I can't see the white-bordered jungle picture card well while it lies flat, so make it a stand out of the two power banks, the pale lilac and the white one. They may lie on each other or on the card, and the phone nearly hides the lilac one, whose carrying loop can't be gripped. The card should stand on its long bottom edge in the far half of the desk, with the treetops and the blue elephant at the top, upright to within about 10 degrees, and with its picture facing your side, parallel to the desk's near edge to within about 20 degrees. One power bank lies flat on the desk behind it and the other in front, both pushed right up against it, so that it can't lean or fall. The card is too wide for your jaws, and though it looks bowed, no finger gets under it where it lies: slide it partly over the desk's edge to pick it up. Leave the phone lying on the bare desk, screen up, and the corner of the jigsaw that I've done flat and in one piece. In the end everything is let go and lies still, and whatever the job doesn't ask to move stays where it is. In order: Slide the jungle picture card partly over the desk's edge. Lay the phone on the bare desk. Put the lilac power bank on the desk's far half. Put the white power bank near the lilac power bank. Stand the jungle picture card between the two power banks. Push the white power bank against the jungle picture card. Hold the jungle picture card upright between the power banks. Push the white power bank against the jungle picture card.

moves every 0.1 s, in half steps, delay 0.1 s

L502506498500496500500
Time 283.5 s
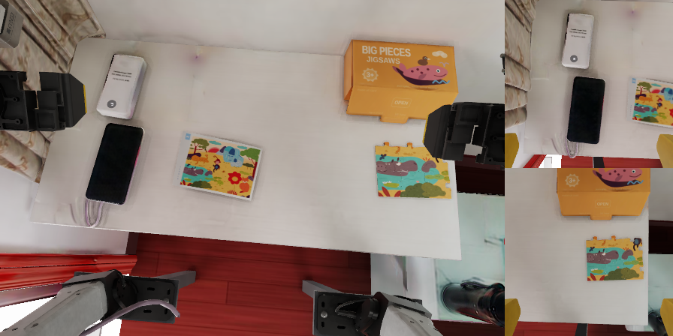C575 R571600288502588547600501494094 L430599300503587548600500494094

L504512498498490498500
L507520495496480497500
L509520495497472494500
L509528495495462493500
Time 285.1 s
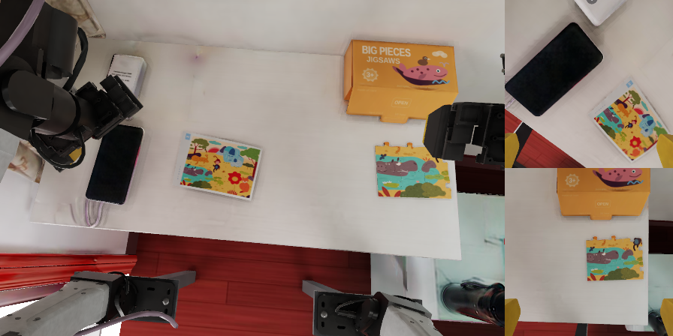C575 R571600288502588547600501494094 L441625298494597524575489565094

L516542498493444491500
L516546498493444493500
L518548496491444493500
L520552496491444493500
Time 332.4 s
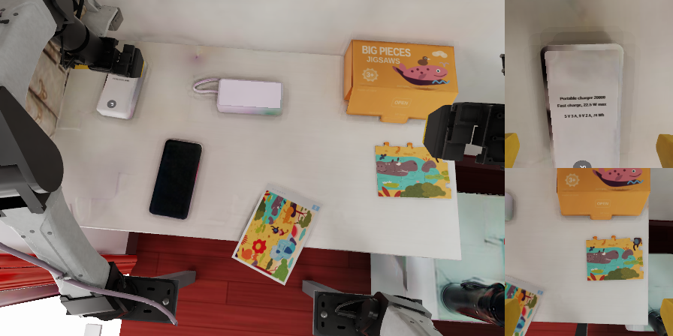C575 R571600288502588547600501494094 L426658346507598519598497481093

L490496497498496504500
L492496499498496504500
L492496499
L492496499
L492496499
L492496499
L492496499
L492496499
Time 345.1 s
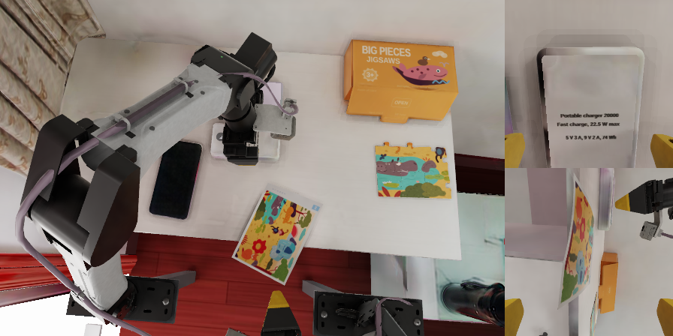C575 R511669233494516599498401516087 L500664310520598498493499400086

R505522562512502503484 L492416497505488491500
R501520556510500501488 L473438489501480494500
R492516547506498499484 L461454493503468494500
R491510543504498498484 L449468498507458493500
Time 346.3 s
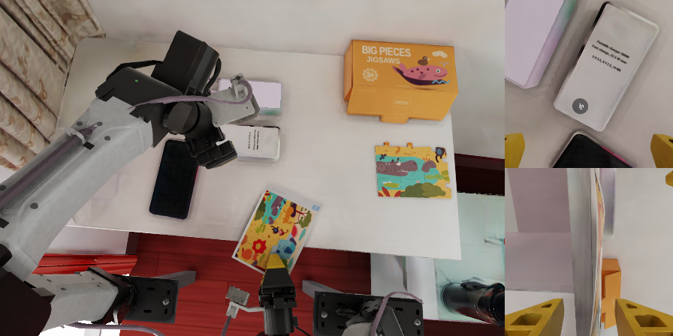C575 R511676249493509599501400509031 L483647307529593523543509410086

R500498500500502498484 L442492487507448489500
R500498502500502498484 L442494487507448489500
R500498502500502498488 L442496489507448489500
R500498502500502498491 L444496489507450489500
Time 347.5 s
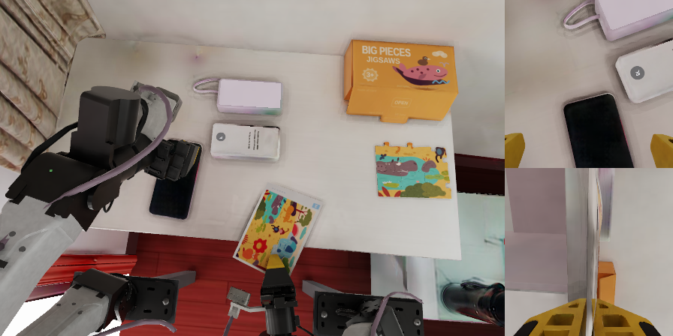C575 R511675250491507599497400507002 L460642302519582555592505461086

R500502500497508504499 L463506492503468494500
R500504500497508504499 L461506491503468496500
R500504498497508504499 L469506494504476498500
R500504498497508506499 L471508495504478498500
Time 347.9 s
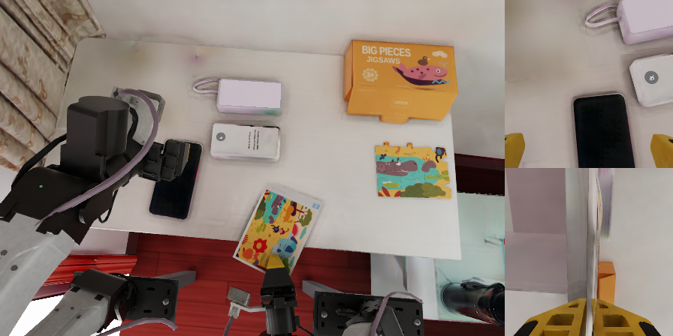C575 R511675250491507599497400507002 L456642301514579559597502474086

R500504500497508506499 L471510493502478498500
R500506500497508506499 L471510493502478498500
R500506500497508504499 L473508493502478498500
R500506498497508504499 L475510493500480498500
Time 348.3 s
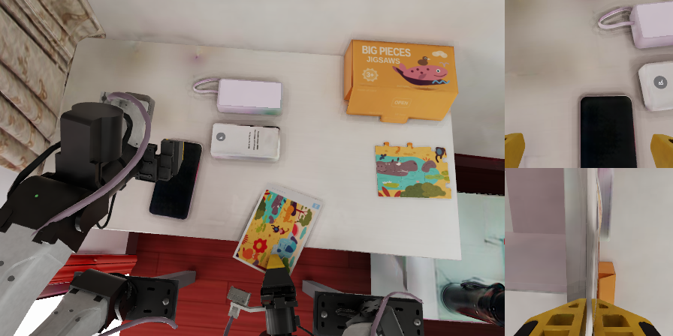C575 R511675250491507599497400507002 L453642300511578562598500483086

R500506498497508504499 L475512495500482498500
R500506500497508504499 L479512496500486500500
R500506500497508504499 L485512496498490502500
R500506500497508504499 L488510497498494502500
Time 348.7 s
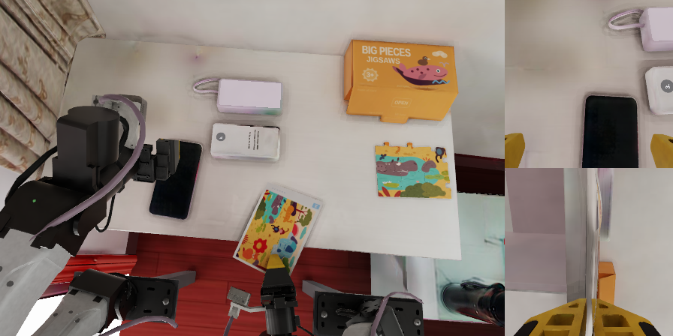C575 R511675250491507599497400507002 L451642300508577563599499489086

R500506498497508504499 L490508497498494502500
R500506498497508504499 L490508497
R500506500497508504499 L492508497
R500506500497508504499 L492508497
R500506500497508504499 L492508497
R500506498497508504499 L492508497
R500506498497508504499 L492508497
R500506500495508505499 L492508497
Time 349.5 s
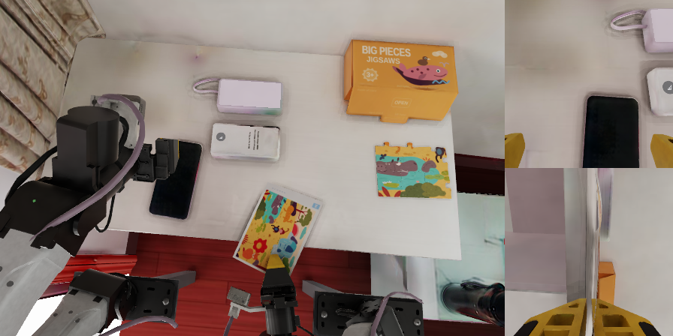C575 R511674250491507599497400507002 L451642300507577563599499490086

R500506500495508505499 L494508497
R500504500497508504499 L496506497
R500504498497508504499 L498504498
R500506498497508506499 L498504498
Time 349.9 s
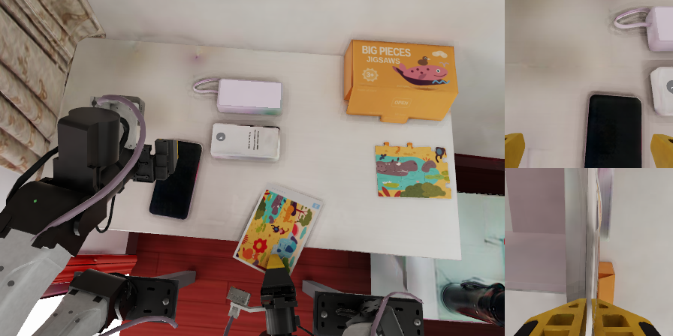C575 R511674250491507599496400507002 L450643299506578563600499491086

R500506498495508507499
R500506500495508507499
R500506500497508504499
R500504500497508504499
R500506500497508504499
R500506498495508507499
R500506498495508507499
R500506500497508504499
R498490502497510504499 L498500500
R497476504495510505499 L498500498
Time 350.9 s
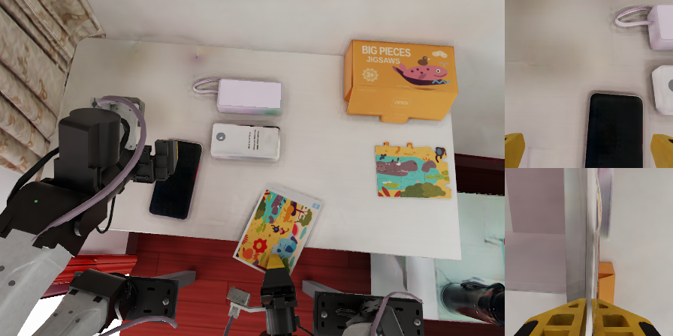C575 R511674250491507599496400507002 L450643299506578562600500491086

R502460504493514509499
R508448503489518511499
R515442504486520516499
R519438504482522520499
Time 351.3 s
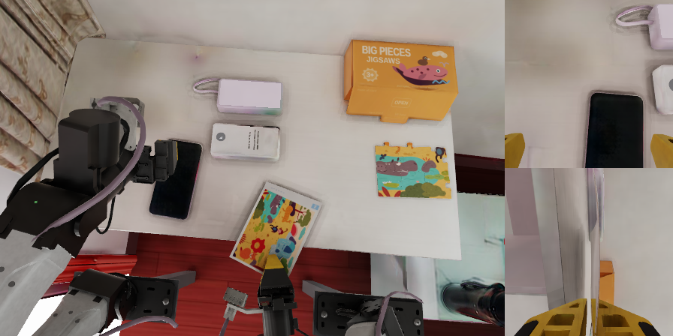C575 R510668250493509599503401510001 L450643299506578562600500491086

R519438506479526525499
R519442504475528529499
R519444504472528532499
R516446502470526532499
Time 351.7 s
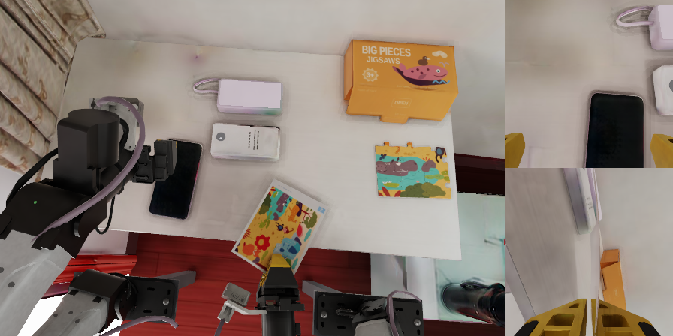C575 R511658250500519598522404519001 L450643299506578562600500492086

R514446502470526532499
R510448501470526534499
R504450500470524536499
R500450498470522538499
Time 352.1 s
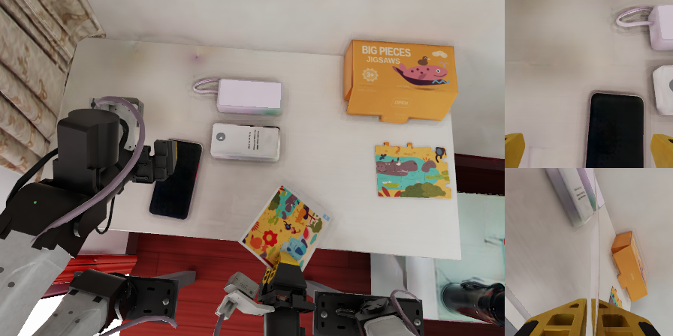C575 R513649250505533594543414527001 L450643299506578562600500492086

R502454500470520536499 L500500502
R506456499472520536499
R506456499472520536499
R504458500470520538499
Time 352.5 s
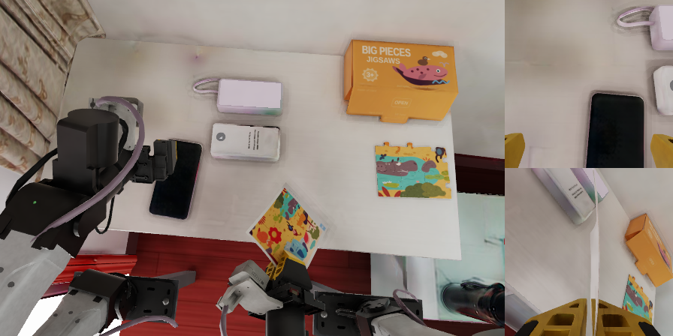C575 R514642250506546589562429532001 L450643299505578562600500492086

R500460498471522540499
R500462498471522540499
R496464498471522542499
R496464498471524544499
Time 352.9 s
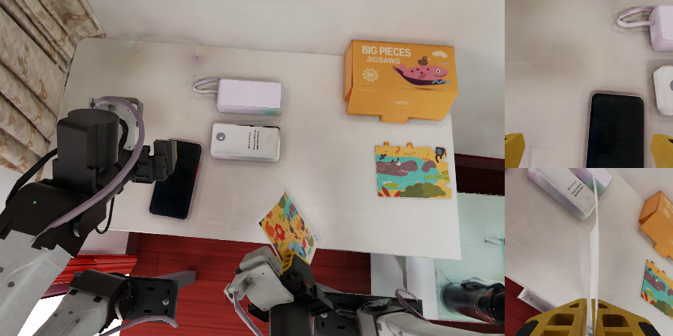C575 R514637251505558581579448533001 L450643299505578562600500492086

R492466499471524544499
R490470499471524544499
R486472502473524546499
R484472502473524546499
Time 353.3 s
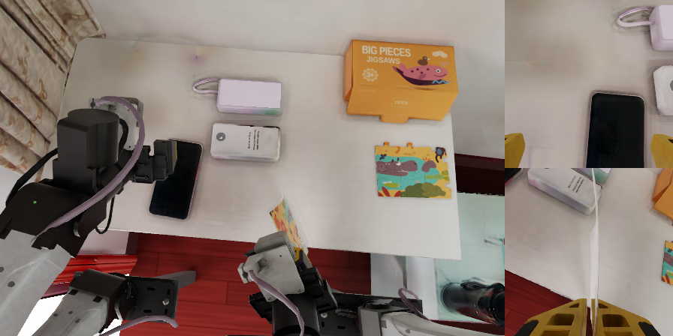C575 R514633251502568573591468527001 L450643299505578562600500492086

R482472502473526546499
R480472504473526546499
R476472505473528546499
R474472505473528546499
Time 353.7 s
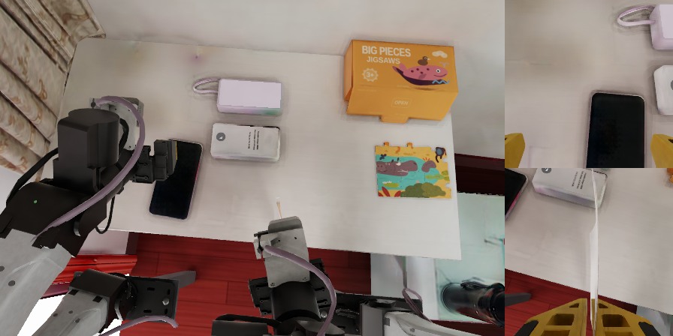C575 R512631253497576565598490516001 L450643299505578562600500492086

R471474508473528546499
R469476508473528546499
R469478510471528544499
R467480512471528542499
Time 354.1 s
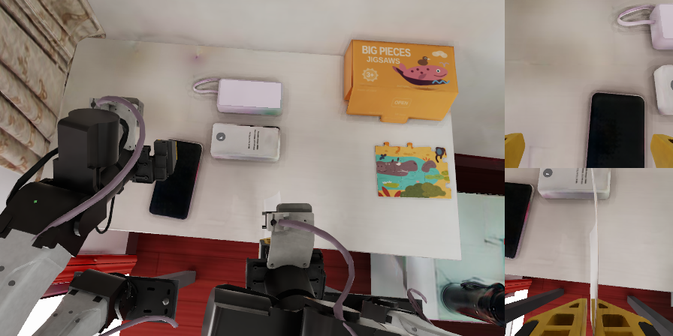C575 R508631255492582556599510499001 L450643299505578562600500492086

R463480514471526542499
R461482515471526542499
R461480515469526540499
R462478517469526540499
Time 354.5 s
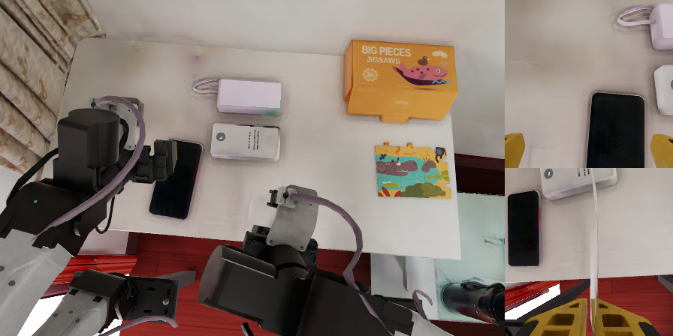C575 R504631258485587547594526481001 L450643299505578562600500492086

R460476519469526542499
R460476521469526542499
R460476523467526540499
R461476527465526541499
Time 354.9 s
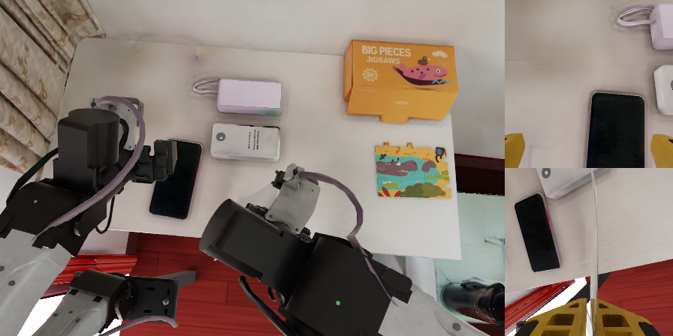C575 R501631263478590537584537461001 L450643299505578562600500492086

R461476529465524541499
R461474531465522541499
R464474533467522540499
R466476536467522540499
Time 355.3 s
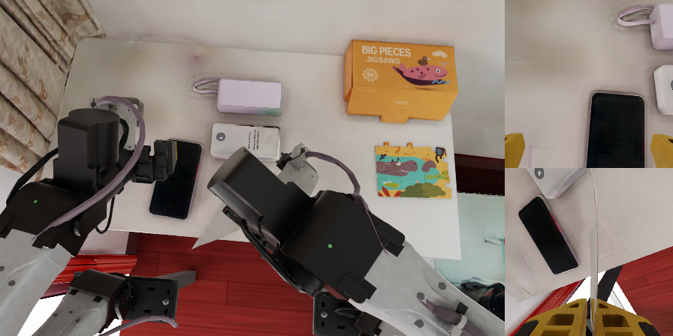C575 R497632269470592525570539441001 L450643299505578562600500492086

R467476542467522540499
R468476550467522542499
R469476558467522544499
R469476564469522544499
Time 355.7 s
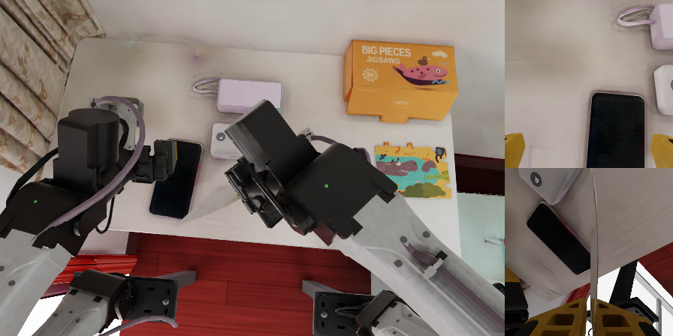C575 R495634277461591515554536424001 L450643299505578562600500492086

R468474572473520546499
R469470578475520545499
R474466555482514536499
R475460559484514536499
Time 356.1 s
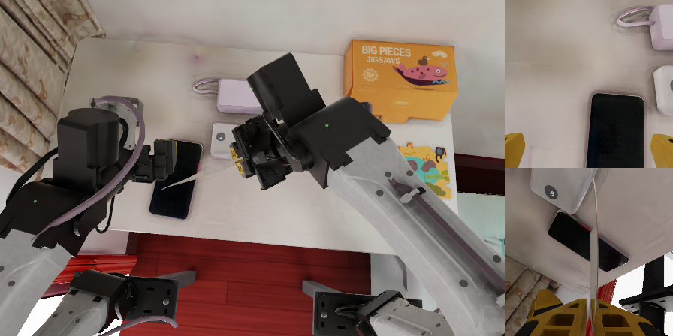C575 R493636290449585509536531412001 L450643299505578562600500492086

R476456569486516538499
R480456571490514535499
R486452580489518540499 L501510492
R489440590489520544499 L503514490
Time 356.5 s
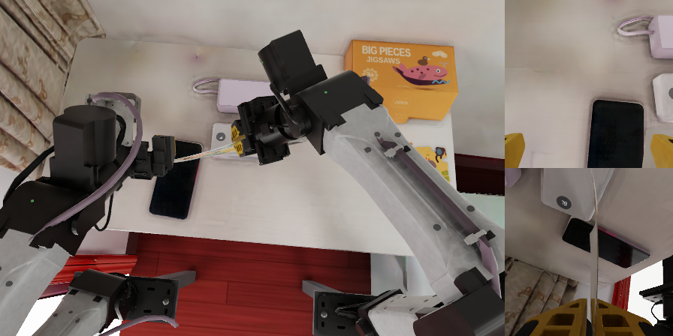C575 R493639298442582505525524406001 L449641301505576565600500493086

R488432584493520543499 L503516488494504501500
R500432581492518547499 L504520485494504501500
R510444567486516548499 L505518487494504501500
R516470550484510538499 L503516488
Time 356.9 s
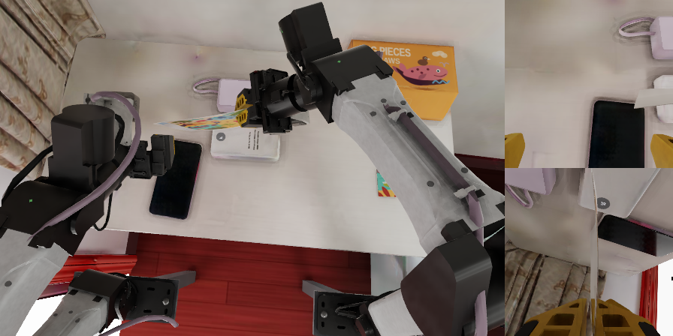C575 R494636311432573509509521403001 L449641301505576565600500493086

R529488543480510535499 L503518488
R536484544482510536499 L503516490
R535478542486508534499 L503516490
R541488537488508532499 L503516490
